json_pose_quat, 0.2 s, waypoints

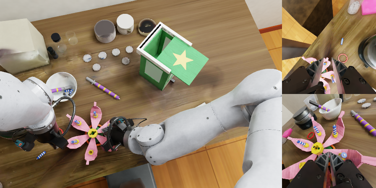R 270 37 44, 43 57 -70, 48 -80 -36, 0. L 258 183 127, -31 9 -95, 74 65 -18, 22. Camera 142 -34 870, 26 -11 -96, -27 -96 4
{"right": {"position": [0.270, 0.037, 0.044], "rotation": [0.257, -0.903, -0.184, -0.291], "gripper": 0.000}, "left": {"position": [0.258, 0.183, 0.127], "rotation": [0.160, -0.420, -0.893, 0.024], "gripper": 0.022}}

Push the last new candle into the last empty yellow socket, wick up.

{"right": {"position": [0.267, 0.034, 0.040], "rotation": [0.253, -0.906, -0.184, -0.285]}, "left": {"position": [0.253, 0.201, 0.134], "rotation": [0.095, -0.432, -0.896, 0.049], "gripper": 0.024}}
